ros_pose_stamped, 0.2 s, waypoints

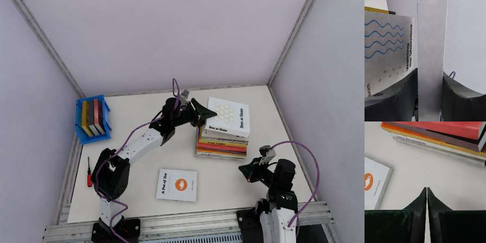R 192 -247 120, 79 45 -42, 25 -85 -46, 0. L 374 -133 274, 37 -92 -16, -4 -18 98, 24. Camera -101 14 976, 54 -2 -84, -7 -100 -2
right_pose: {position: {x: 0.1921, y: -0.2469, z: 0.1203}, orientation: {x: -0.841, y: 0.001, z: -0.468, w: 0.271}}
right_gripper: {position: 0.0000}
left_pose: {position: {x: 0.3738, y: -0.1328, z: 0.2735}, orientation: {x: 0.753, y: 0.105, z: 0.158, w: 0.630}}
left_gripper: {position: 0.0240}

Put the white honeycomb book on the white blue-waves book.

right_pose: {position: {x: 0.1920, y: -0.2467, z: 0.1204}, orientation: {x: -0.840, y: -0.001, z: -0.469, w: 0.273}}
left_pose: {position: {x: 0.3708, y: -0.1327, z: 0.2468}, orientation: {x: 0.754, y: 0.106, z: 0.151, w: 0.630}}
left_gripper: {position: 0.0000}
